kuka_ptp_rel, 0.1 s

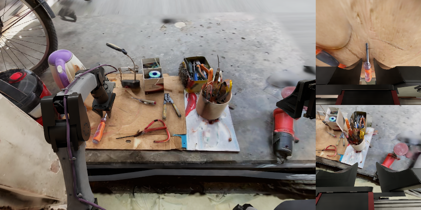R joints -44 80 88 -59 -48 -40, 305 -372 295, 83 24 -51, 26 -97 -3, 59. L joints 6 133 110 -59 1 12, 444 278 15, 13 0 -99, -12 -99 -1, 36. Camera -8 3 700, 59 3 -80, 1 -100 -2

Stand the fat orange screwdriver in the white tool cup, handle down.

R: GRIP(60.1)
L: PTP_REL {A1 -0.05, A2 0.53, A3 0.99, A4 -0.44, A5 0.04, A6 -0.05}
L: GRIP(0.0)
